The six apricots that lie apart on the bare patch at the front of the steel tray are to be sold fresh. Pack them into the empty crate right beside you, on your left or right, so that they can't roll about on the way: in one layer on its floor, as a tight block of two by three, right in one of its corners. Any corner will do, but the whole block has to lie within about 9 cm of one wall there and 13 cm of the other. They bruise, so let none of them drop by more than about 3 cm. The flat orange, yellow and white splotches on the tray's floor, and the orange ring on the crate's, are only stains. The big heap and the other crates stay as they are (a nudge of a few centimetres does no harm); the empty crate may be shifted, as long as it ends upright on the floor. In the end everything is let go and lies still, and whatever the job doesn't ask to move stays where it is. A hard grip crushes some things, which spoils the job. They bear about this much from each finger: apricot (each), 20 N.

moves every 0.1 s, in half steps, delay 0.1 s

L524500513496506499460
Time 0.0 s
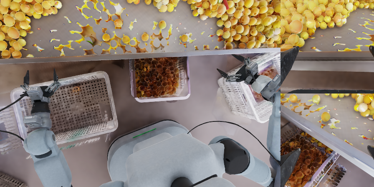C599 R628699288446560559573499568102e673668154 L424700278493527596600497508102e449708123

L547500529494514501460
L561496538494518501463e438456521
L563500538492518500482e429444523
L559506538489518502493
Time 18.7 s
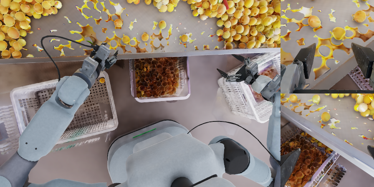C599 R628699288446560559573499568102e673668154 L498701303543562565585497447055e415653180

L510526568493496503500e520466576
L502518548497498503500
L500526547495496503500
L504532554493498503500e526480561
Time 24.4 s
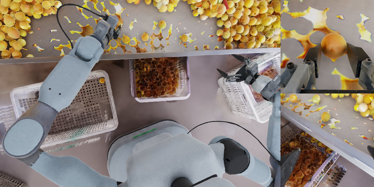C599 R628699288446560559573499568102e673668154 L503721335537570561587497451037e434635215

L486408442505500497500
L492414425509502496500
L498446416505504497500
L503470421502506498500
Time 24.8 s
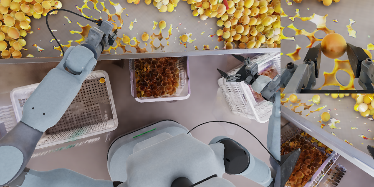C599 R628699288446560559573499568102e673668154 L499705323538567564587497451037e426629202

L502482425502506498500
L499490451
L501492451e488484461
L497492438500504500500e485484448
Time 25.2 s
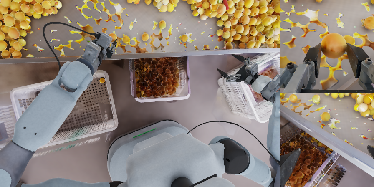C599 R628699288446560559573499568102e673668154 L499702311540566563586497449037e420628190

L492492425500506500500
L499496449
L499506451500504500500
L491512439500504500500
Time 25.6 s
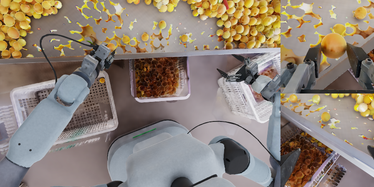C599 R628699288446560559573499568102e673668154 L497701300542566563584498446037e417627180

L488518426498504500500
L498510452
L495522458
L486534452
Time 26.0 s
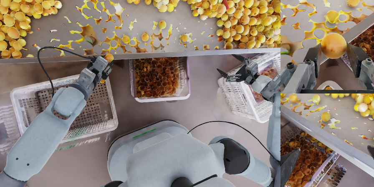C599 R628699288446560559573499568102e673668154 L495703289543566562583498445037e415629169

L483548439498502498500e494518445
L494532460e497506469
L491534467
L485542466
